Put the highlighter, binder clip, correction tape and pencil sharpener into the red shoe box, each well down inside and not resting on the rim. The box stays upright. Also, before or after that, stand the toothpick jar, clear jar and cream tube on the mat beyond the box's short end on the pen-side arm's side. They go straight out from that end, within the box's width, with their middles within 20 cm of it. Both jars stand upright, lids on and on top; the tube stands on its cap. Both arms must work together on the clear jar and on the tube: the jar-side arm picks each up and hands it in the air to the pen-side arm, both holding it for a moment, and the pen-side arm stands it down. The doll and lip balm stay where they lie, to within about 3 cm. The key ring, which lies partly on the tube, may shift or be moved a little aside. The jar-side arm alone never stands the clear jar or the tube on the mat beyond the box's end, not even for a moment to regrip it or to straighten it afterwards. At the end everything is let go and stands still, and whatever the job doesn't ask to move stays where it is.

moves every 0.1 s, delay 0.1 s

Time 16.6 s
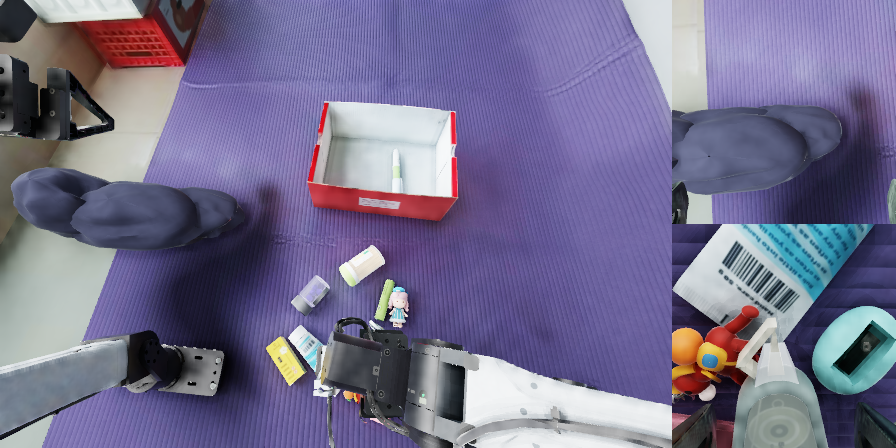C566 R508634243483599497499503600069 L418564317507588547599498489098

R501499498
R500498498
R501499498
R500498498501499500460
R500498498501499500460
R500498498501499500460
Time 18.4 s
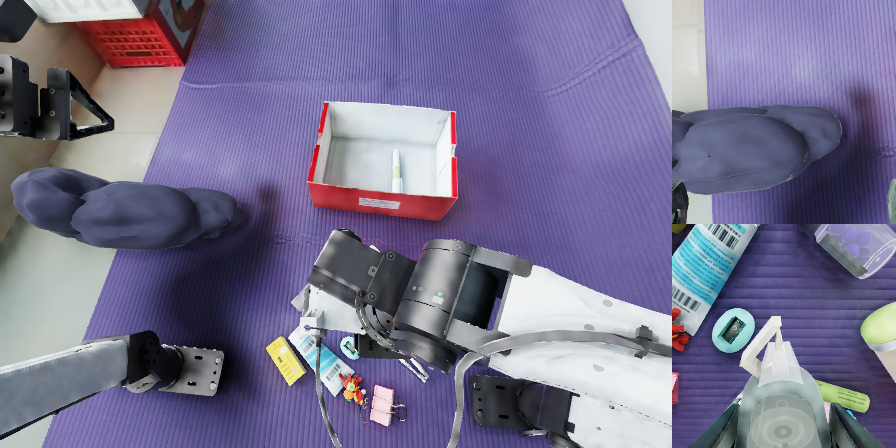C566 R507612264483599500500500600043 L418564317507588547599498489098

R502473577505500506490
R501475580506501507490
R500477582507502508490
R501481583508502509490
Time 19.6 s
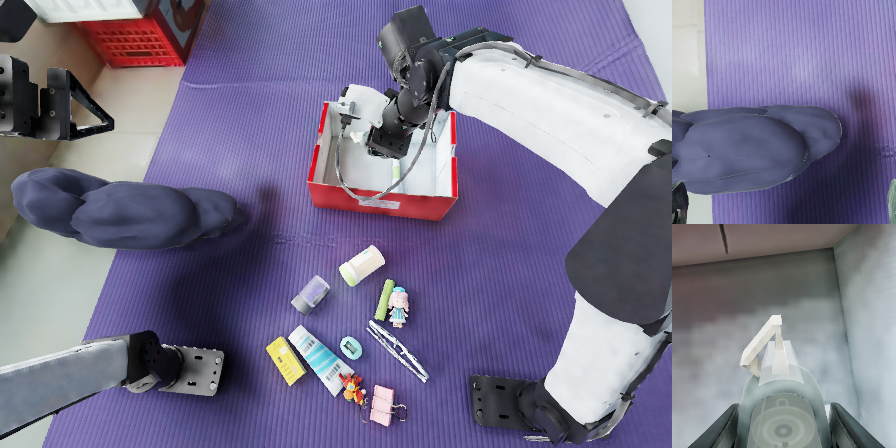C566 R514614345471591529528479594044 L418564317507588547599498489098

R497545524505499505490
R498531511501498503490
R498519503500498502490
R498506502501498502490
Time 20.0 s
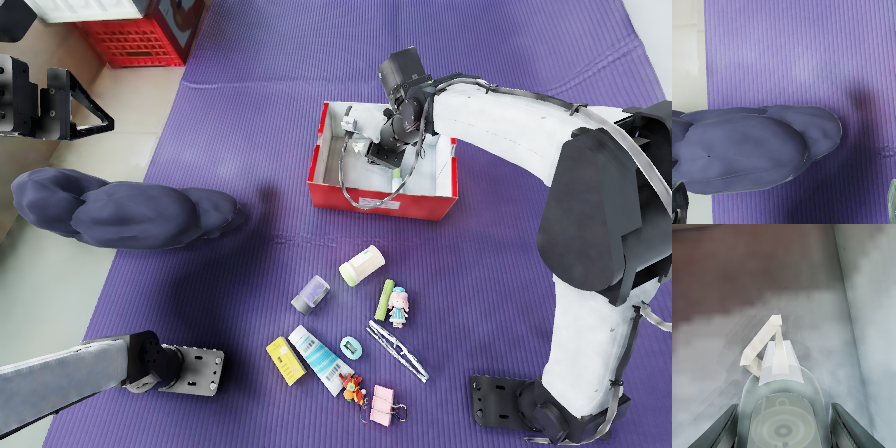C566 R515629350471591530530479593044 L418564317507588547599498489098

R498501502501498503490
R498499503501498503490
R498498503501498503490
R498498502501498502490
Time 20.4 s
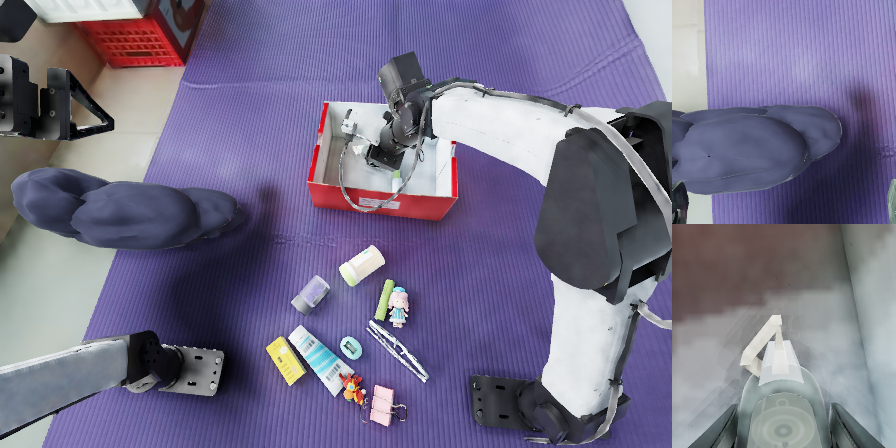C566 R515630350470591530530478593044 L418564317507588547599498489098

R498499502
R499499502
R499499502
R499499502501498502515
R499499502500498502515
R499499502500498502514
R499499502
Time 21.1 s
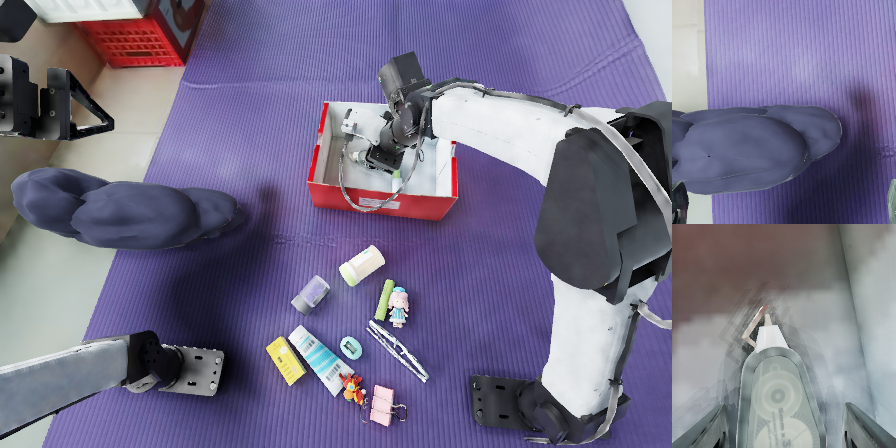C566 R514630350470590531530478593057 L418564317507588547599498489098

R499499502
R499499502
R499489493497498501500
R499479485494497500500
R497458469493491498500
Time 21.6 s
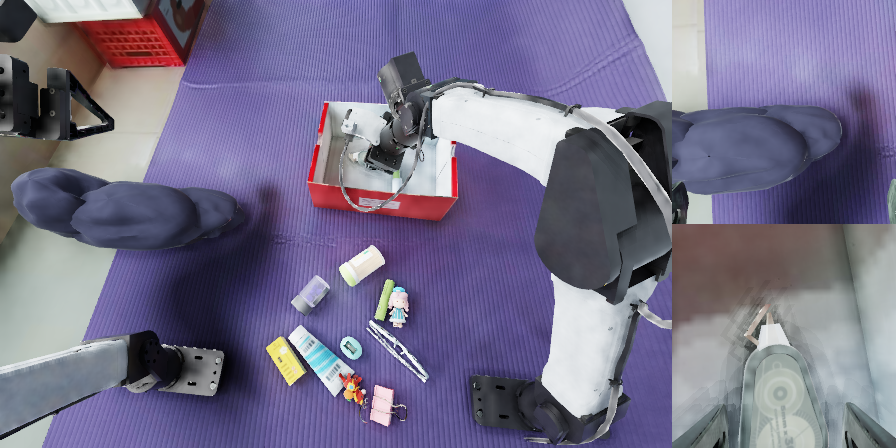C566 R515631349471591529530480593057 L418564317507588547599498489098

R493436457493485498500
R494420443494476499500
R491411432495468500500
R491425422496465500500
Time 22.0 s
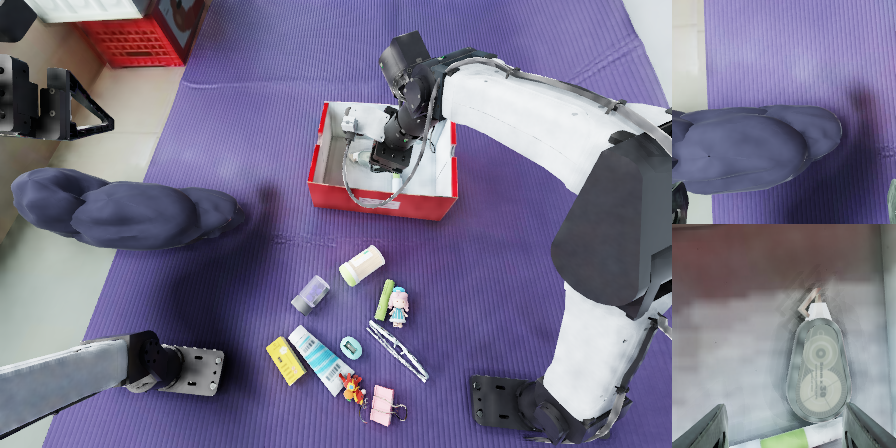C566 R515617340471594518517487598057 L418564317507588547599498489098

R493443417495465498500
R493466411495465496507
R493483407494465495507
R493497405495465494507
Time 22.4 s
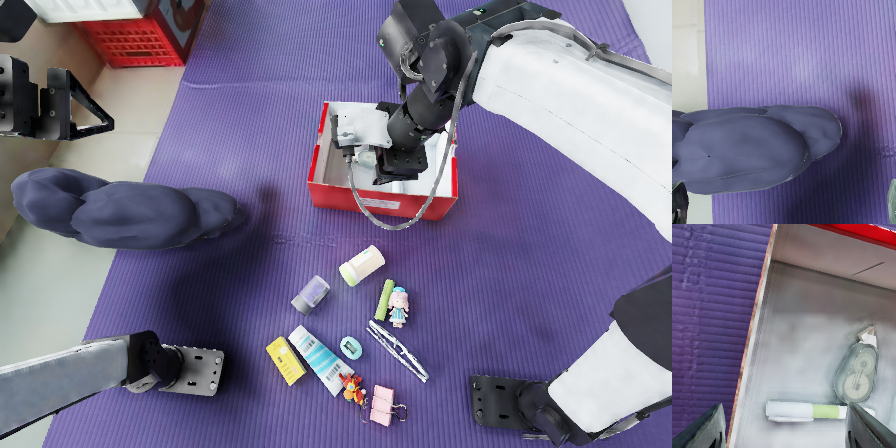C566 R511600318469595507484488598062 L418564317507588547599498489098

R493501409496465495500
R491505412498466496500
R490507416499467497500
R488513418499468497500
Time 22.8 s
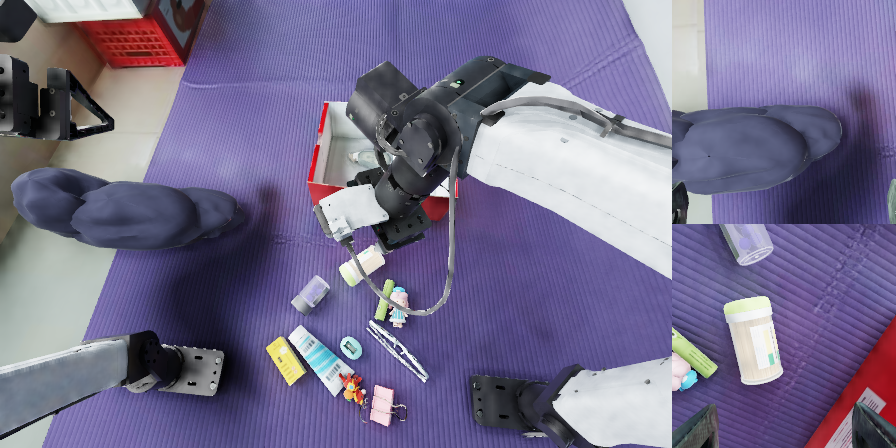C566 R508603289476597492451495587066 L418564317507588547599498489098

R486517422500469498500
R486522433500475499500
R487525443500482500500
R495522461500490499500
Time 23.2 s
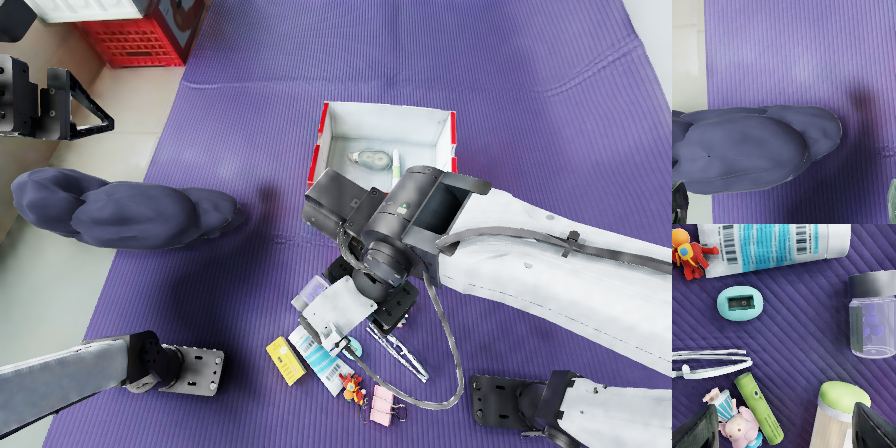C566 R503611263485597482426501567066 L418564317507588547599498489098

R501517473499495499500
R503507487
R502500495
R501495497
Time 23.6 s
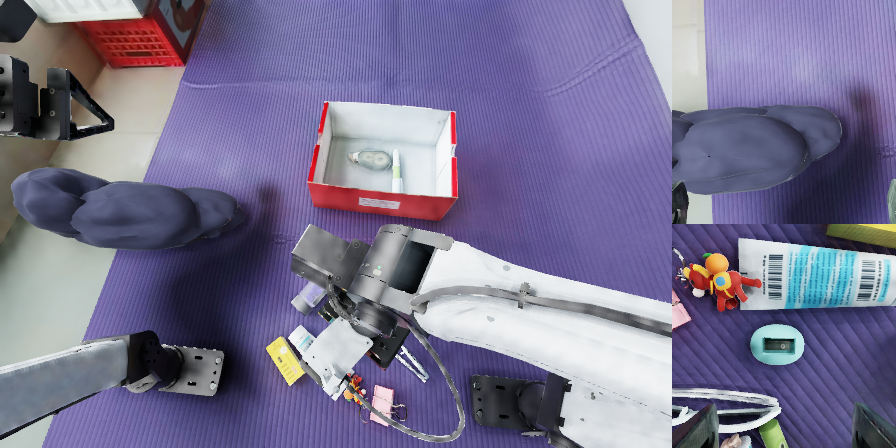C566 R503619255489597479421504561066 L418564317507588547599498489098

R501494497
R502494496
R503494496
R503494496
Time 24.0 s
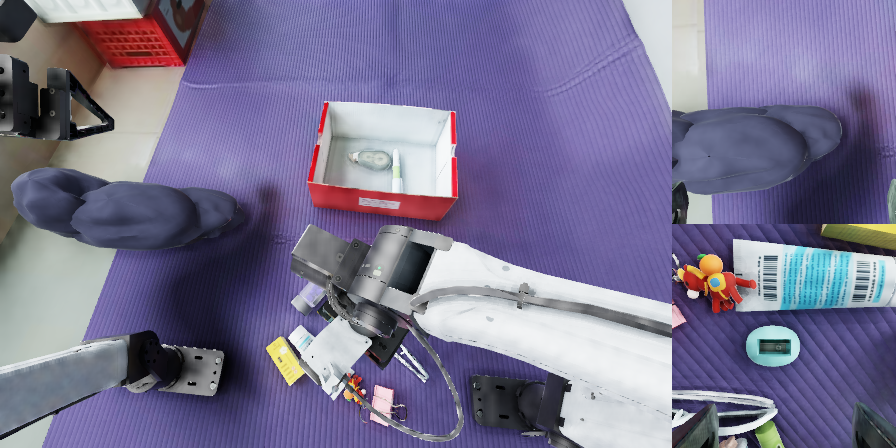C566 R502619255488597480421503561066 L418564317507588547599498489098

R503494496
R497504493502502503500
R491514491503505505500
R490527489502505504500
R489532492502505504500
R491529496501503503500
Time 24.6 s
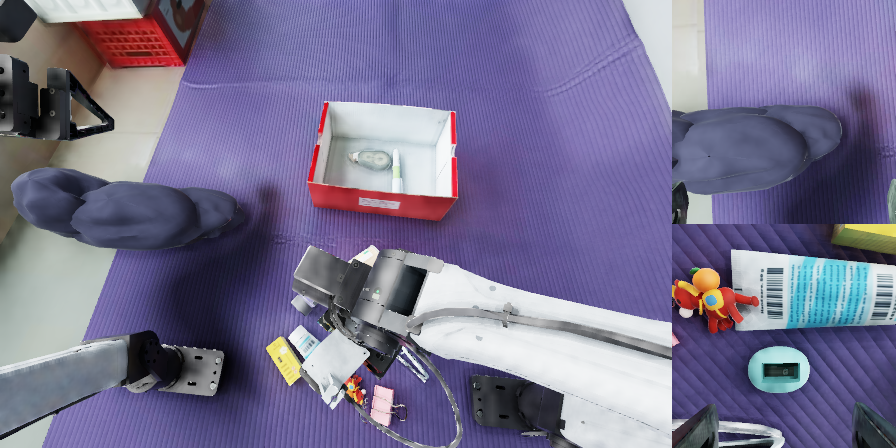C566 R502625252486597481423501563066 L418564317507588547599498489098

R494527496501502500500
R498520496500500498500
R501515494500500497500
R503510495
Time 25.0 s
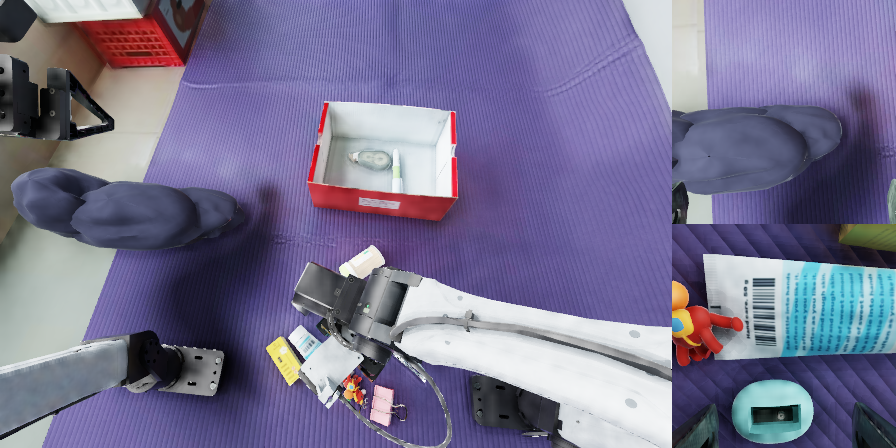C566 R500633251485597481423501564066 L418564317507588547599498489098

R504506496
R504503497
R504502497
R505502497
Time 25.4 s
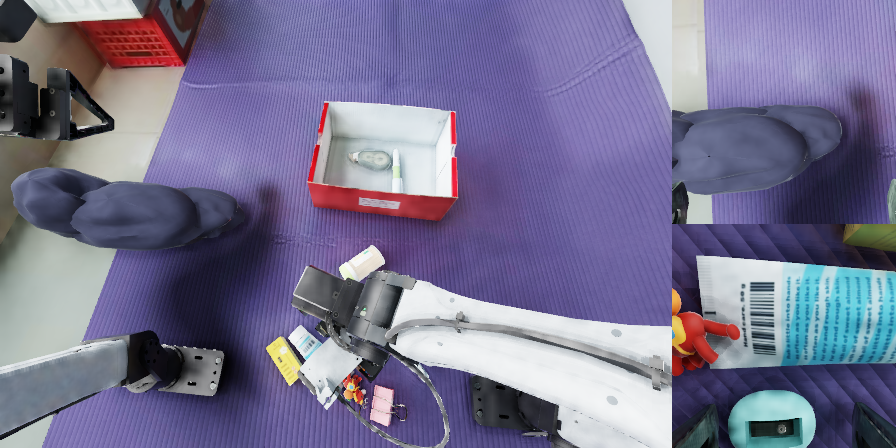C566 R500634251486597482424501564066 L418564317507588547599498489098

R505502497
R505502497
R505502497
R505502497499500498460
R505502497499500498460
R504502497499500498460
R503501497499500499463
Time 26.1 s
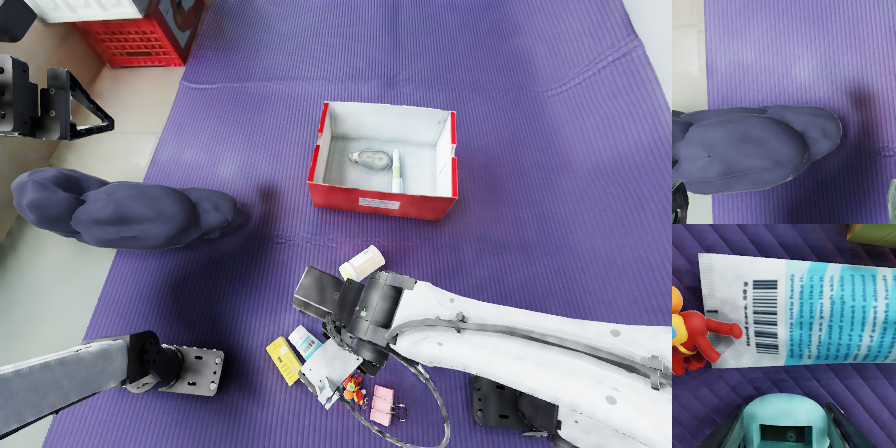C566 R500635251486597482424501565038 L418564317507588547599498489098

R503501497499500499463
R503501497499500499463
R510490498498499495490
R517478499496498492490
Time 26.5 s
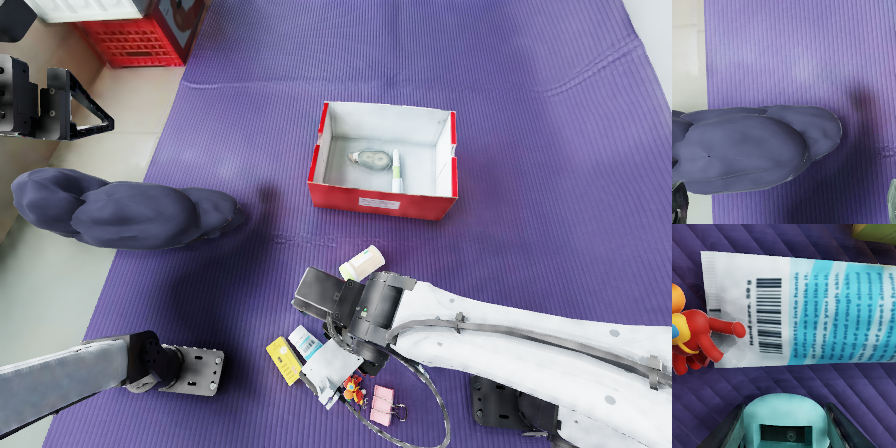C566 R501635250487597481424502565038 L418564317507588547599498489098

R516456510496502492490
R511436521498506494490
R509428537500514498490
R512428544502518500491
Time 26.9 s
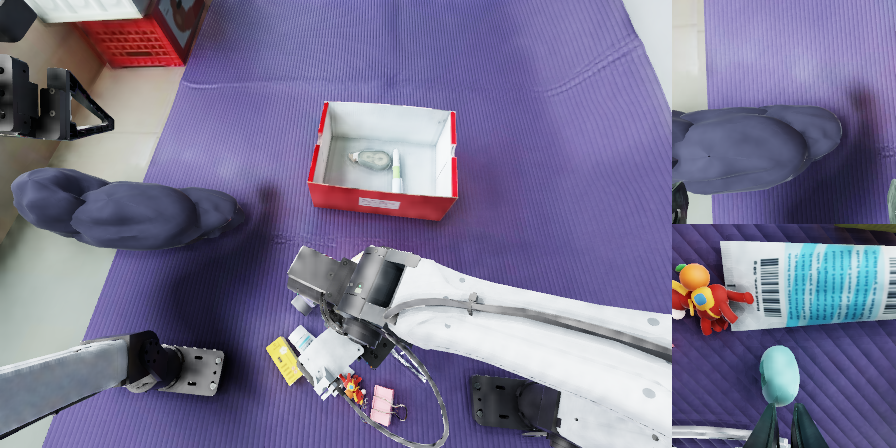C566 R501624255491597479427508568005 L418564317507588547599498489098

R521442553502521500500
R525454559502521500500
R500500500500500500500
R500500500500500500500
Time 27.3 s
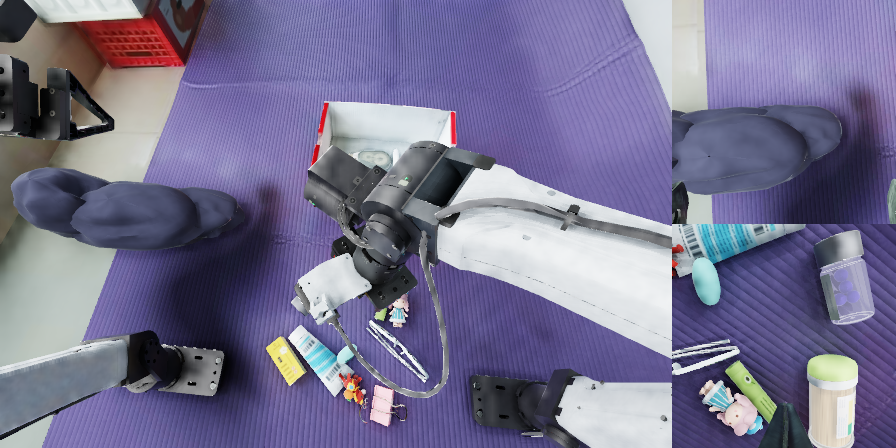C566 R504608273484598486443502582000 L418564317507588547599498489098

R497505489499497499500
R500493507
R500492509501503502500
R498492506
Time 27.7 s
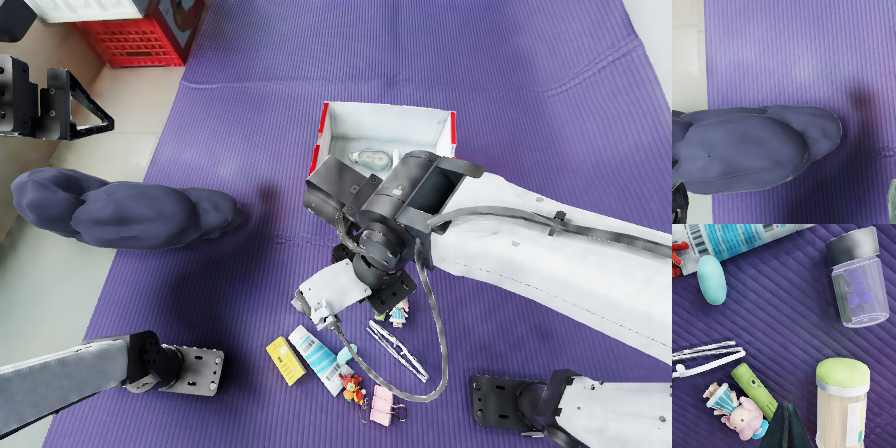C566 R504610270486598484441505580000 L418564317507588547599498489098

R498492505
R498492505
R498494502501500502500
R498498498500499501500
R498500496500498500500
R499500497
R499500497
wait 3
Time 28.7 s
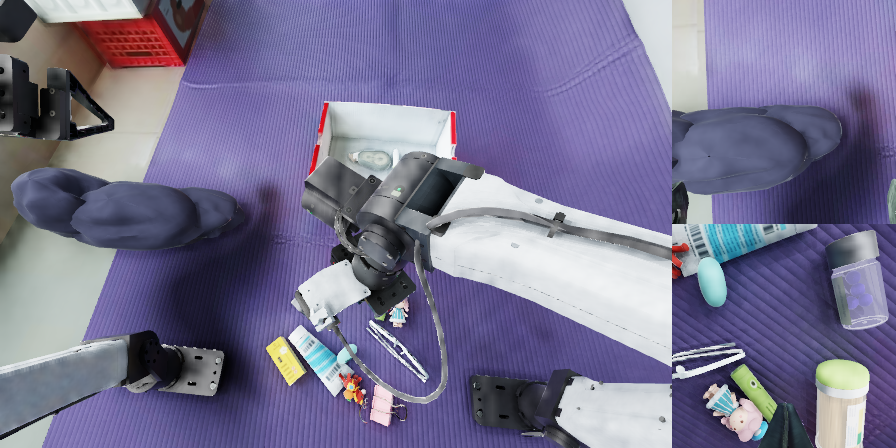C566 R504610270486598484440505580000 L418564317507588547599498489098

hold
R499501491504500498514
R497502483508501496505
R491506464510497496540
R486505453510494498540
R490507458506494500530
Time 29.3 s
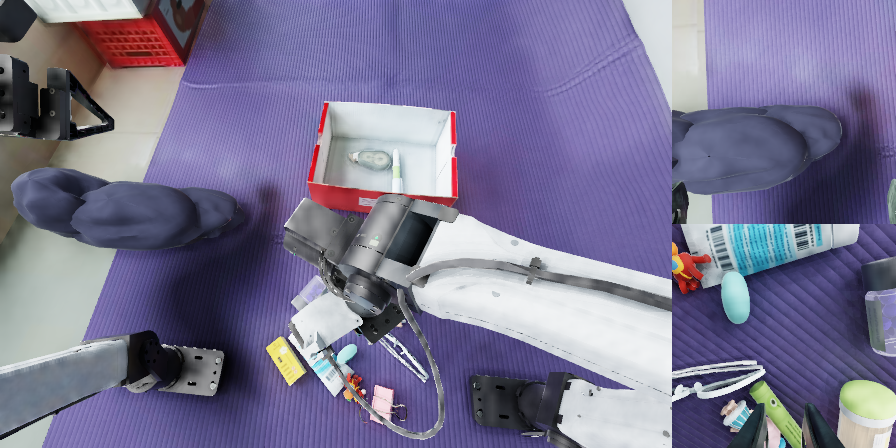C566 R502614260493599488436505577032 L418564317507588547599498489098

R496509470502495500505
R499504489
R499498500502501502500
R497494503502502503500
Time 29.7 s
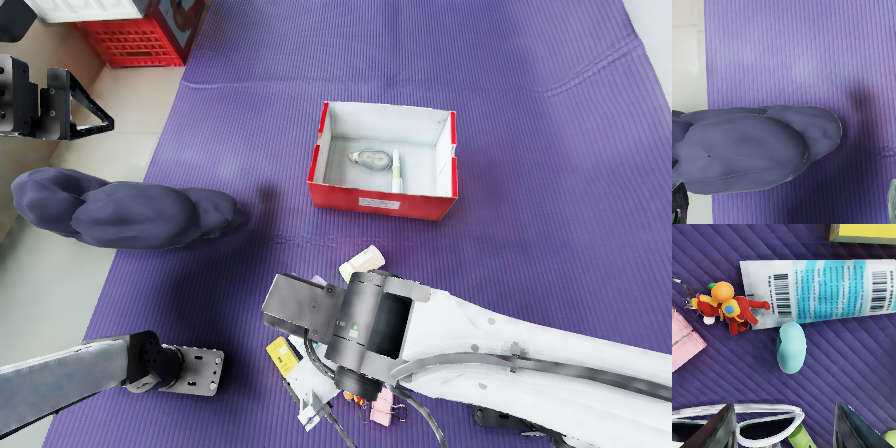C566 R501618249497599489431506572049 L418564317507588547599498489098

R498494503502501503500
R498494502501501503500
R499494502
R499494502
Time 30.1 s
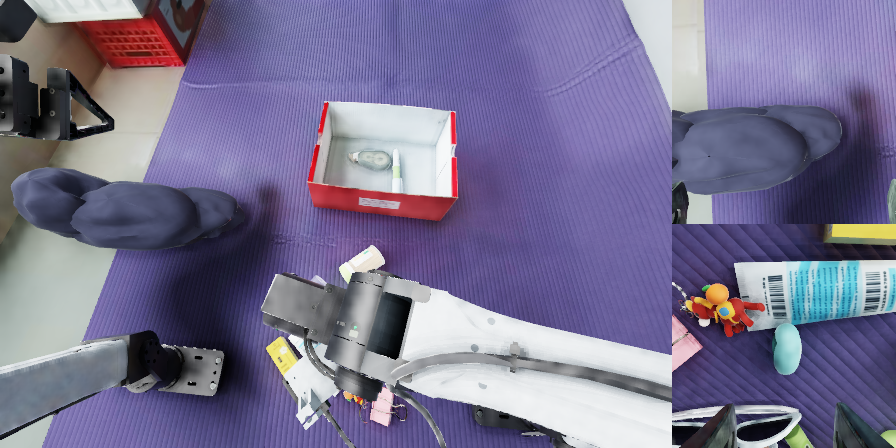C566 R501618250496599489431505572049 L418564317507588547599498489098

R499494502
R493504502502501505500
R486515501503502507500
R487525500503501506500
R487530499502501505500
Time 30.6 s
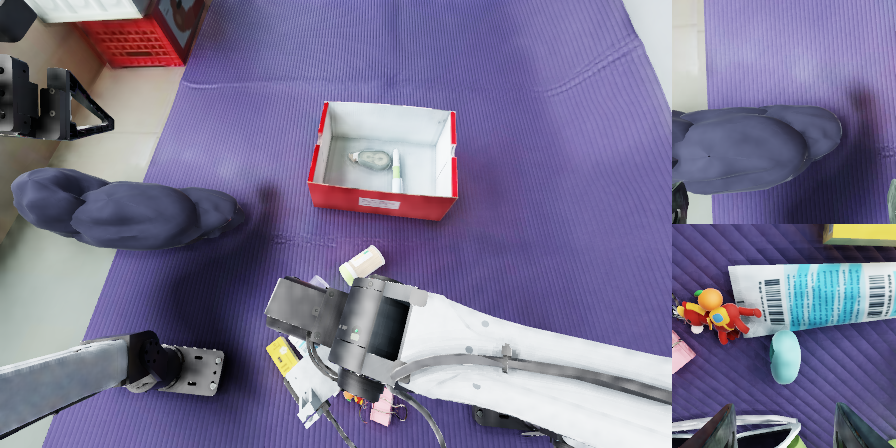C566 R500622249495599490432503573049 L418564317507588547599498489098

R490527500501501503500
R493522501
R493515501
R493513501
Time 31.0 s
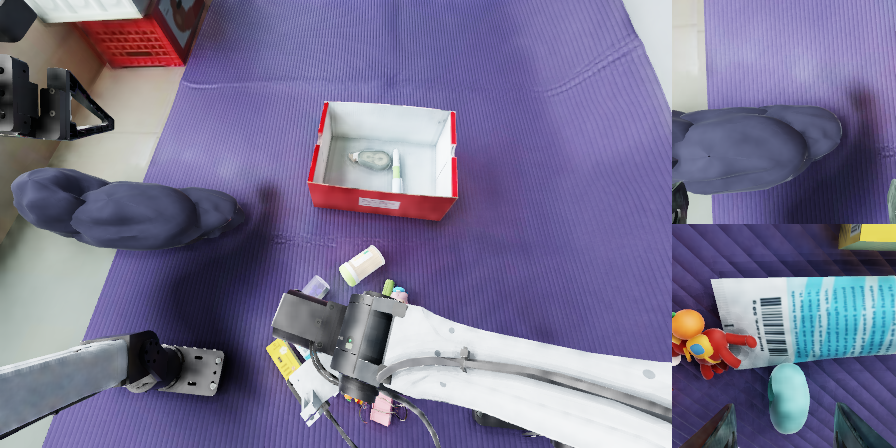C566 R500630248494599490432503573049 L418564317507588547599498489098

R496513500501500500500
R499513499500500499500
R500509499
R500504500
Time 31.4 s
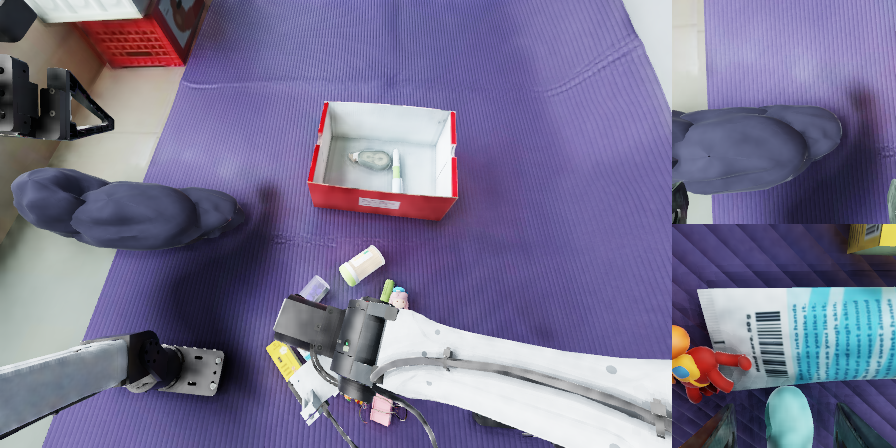C566 R499635247494599490432503573049 L418564317507588547599498489098

R498501501
R498500501
hold
hold
R499501501500500500460
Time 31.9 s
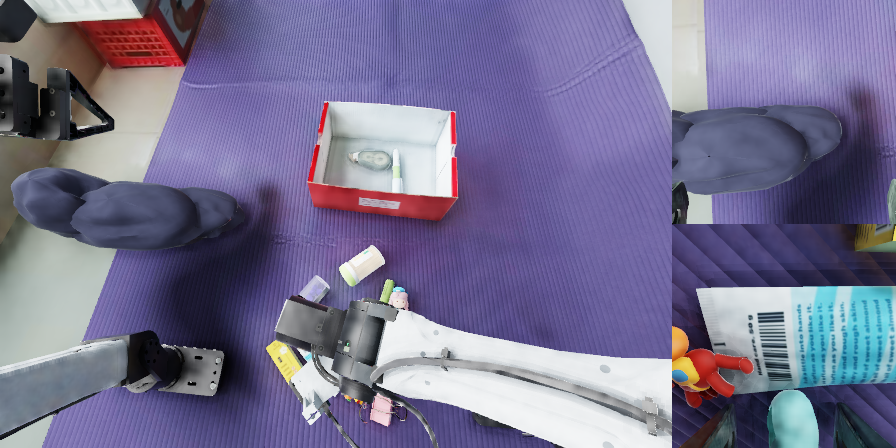C566 R499635247494599490432503573049 L418564317507588547599498489098

R499500501500500500460
R499500501500500500470
R499500501500500500483
R499500501500500500483
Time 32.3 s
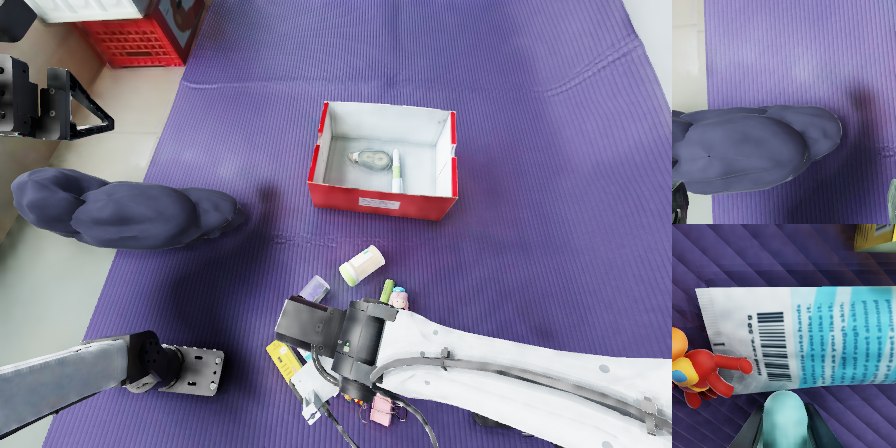C566 R499635247494599490432503573019 L418564317507588547599498489098

R499500501500500500483
R508489500499499497490
R518478500498497494490
R523459508498496493490
R522441517498495496490
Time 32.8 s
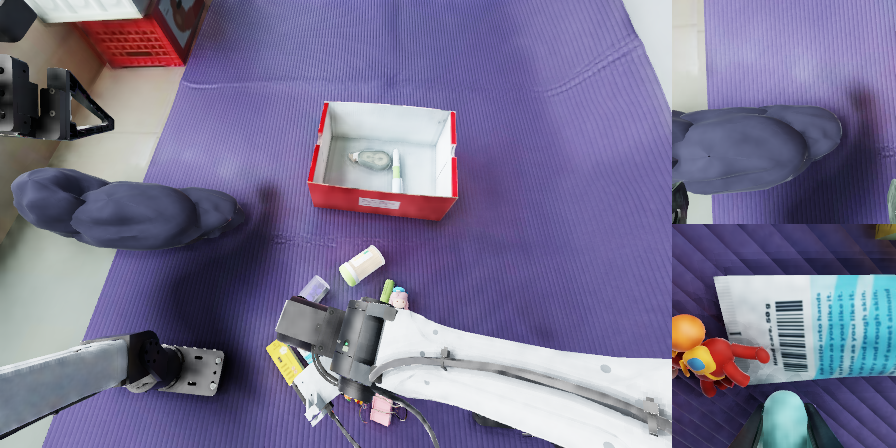C566 R502634247499599489431507572019 L418564317507588547599498489098

R517434539500500500490
R516438552500503501490
R518450562501510501490
R519458565501515501490
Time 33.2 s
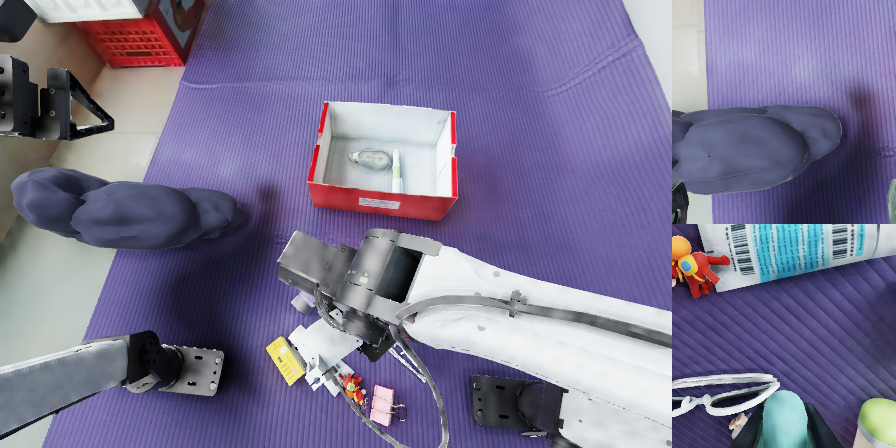C566 R504616261496599490435504576019 L418564317507588547599498489098

R519468566500518500490
R518474567499519499490
R518478568498520498490
R519480568497520498490
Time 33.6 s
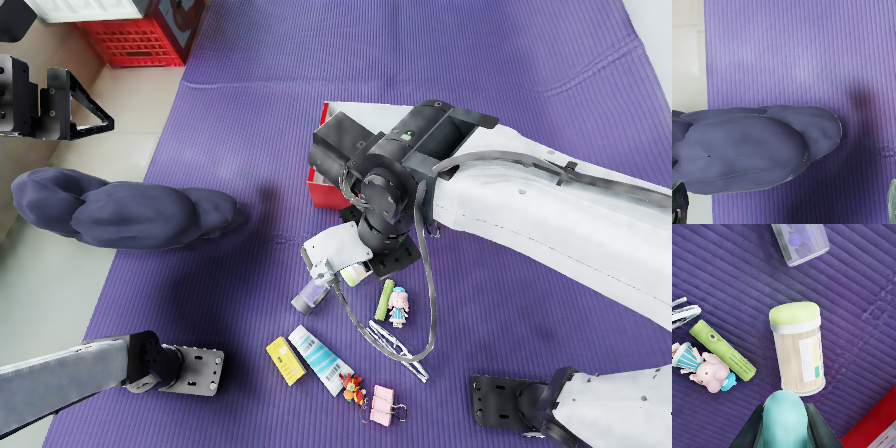C566 R507606286491599494454501589019 L418564317507588547599498489098

R519484569497520498490
R519487569496521498490
R515498570498521500490
R512508571500521502490
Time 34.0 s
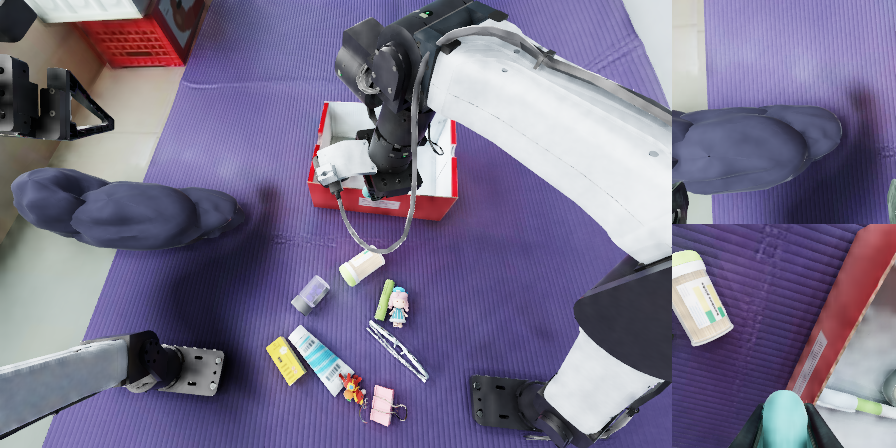C566 R511601313489599497475500597019 L418564317507588547599498489098

R510528563501520502490
R507542558502519503490
R507554541502515503490
R505559533503511503490
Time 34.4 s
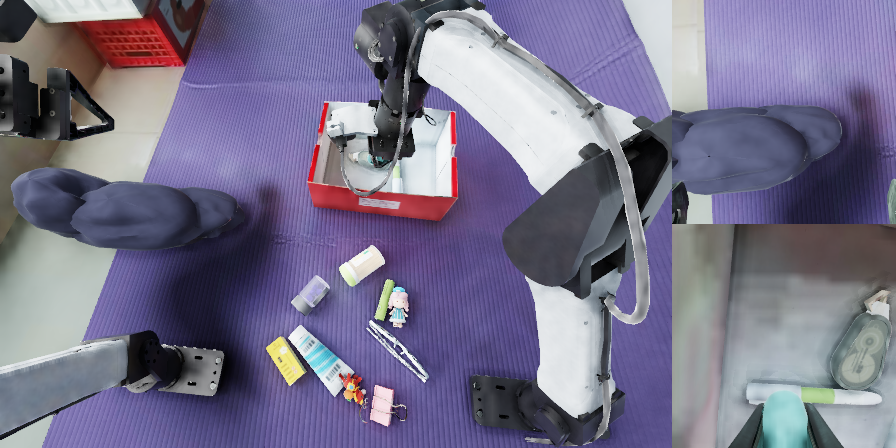C566 R514612333488599499494500600019 L418564317507588547599498489098

R505553518502506502490
R504547511502503502490
R504533504500502501490
R505521500499501500490
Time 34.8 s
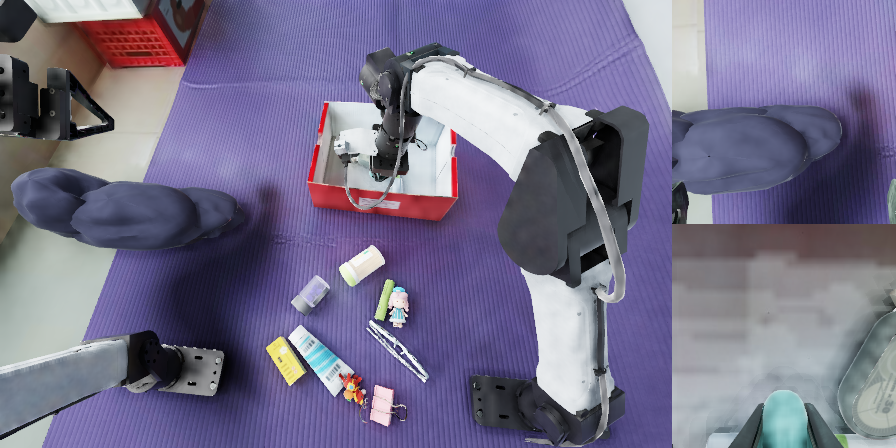C566 R517630335489599497500503600019 L418564317507588547599498489098

R503508502
R504504502
R504503502
R504501502
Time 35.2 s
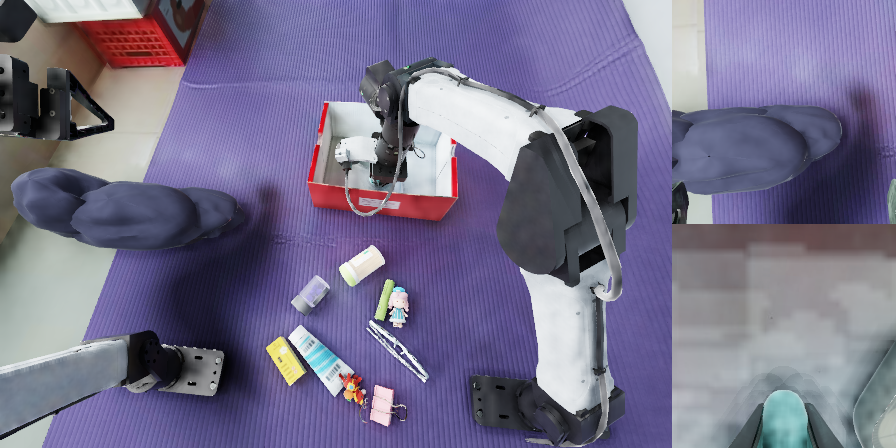C566 R517633335489599497500503600019 L418564317507588547599498489098

R504501502
R504501501
R504501501
R504501501
R504501501499501500515
R504501501499501500515
R504501501499501500513
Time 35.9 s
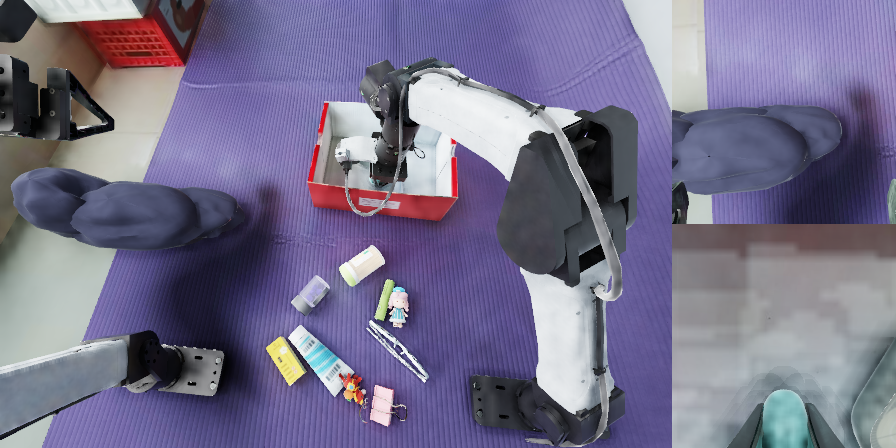C566 R517633335489599497500503600026 L418564317507588547599498489098

R503501501
R503501501
R502501500
R507490493495500499500
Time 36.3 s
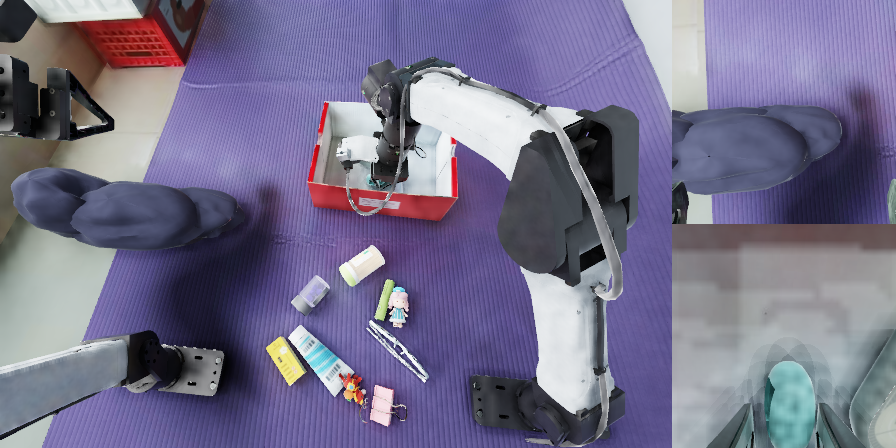C566 R517634335489599497501503600032 L418564317507588547599498489098

R512479486491500497500
R514453489492501500500
R513432494494502502500
R508428493499503506500
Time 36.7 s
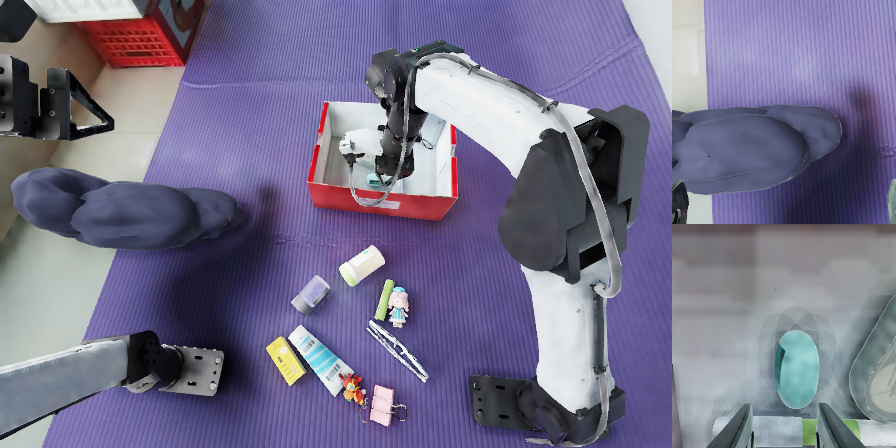C566 R520626335490599494503506600032 L418564317507588547599498489098

R503433487501504507500
R499448464501505507500
R495446453505506509500
R494451436506507509512
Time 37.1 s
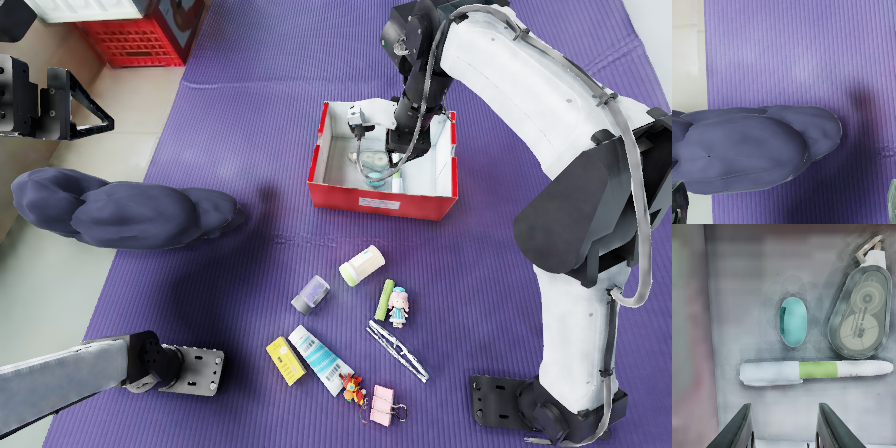C566 R523611332487599495508506600032 L418564317507588547599498489098

R486457431508507509512
R484473424506508508518
R486486422504509506512
R490493421503510505517
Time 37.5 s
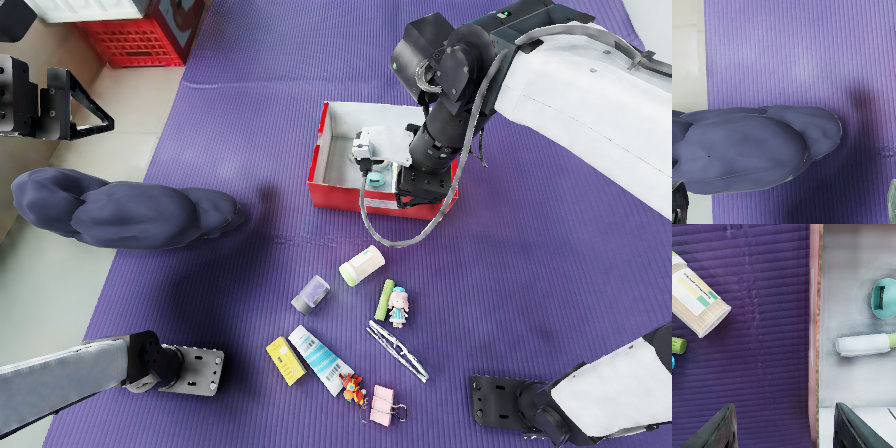C566 R522601306483599498512504599052 L418564317507588547599498489098

R492494423504512504511
R494497424505513503516
R495500425505514502511
R495505427505514502508
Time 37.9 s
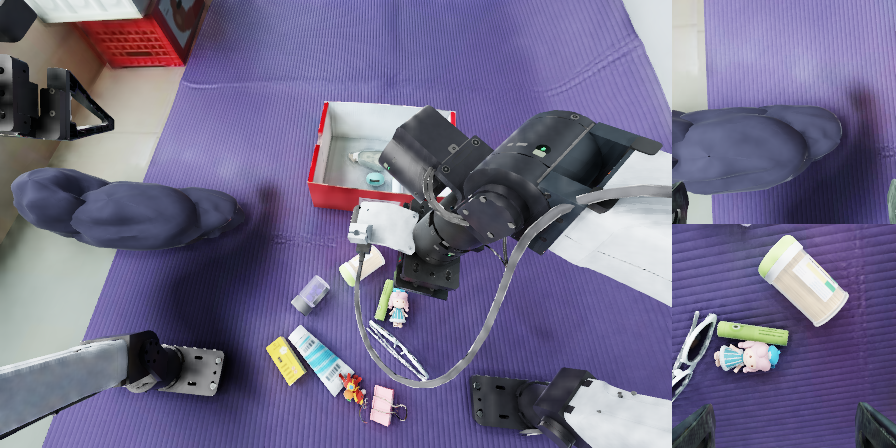C566 R520602277483598499517504598072 L418564317507588547599498489098

R494508429504515502500
R493512429504513504500
R490515429503512506500
R490519437502508507500
